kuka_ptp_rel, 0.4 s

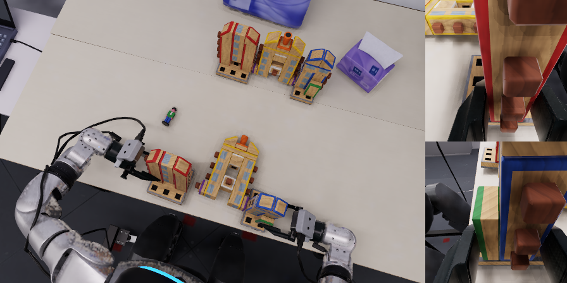R joints -40 -49 70 50 70 -44 87, 245 -117 47, -9 96 -26, 100 9 -2, 47. L joints -18 65 -35 23 -49 -20 -81, 224 167 62, 4 -92 -39, -99 -9 13, 31. Camera 137 -22 857, 26 12 -96, 43 -90 0

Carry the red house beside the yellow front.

R: GRIP(3.7)
L: PTP_REL {A1 -4.51, A2 0.18, A3 -4.78, A4 1.79, A5 -1.80, A6 0.52, A7 0.05}
L: GRIP(0.0)
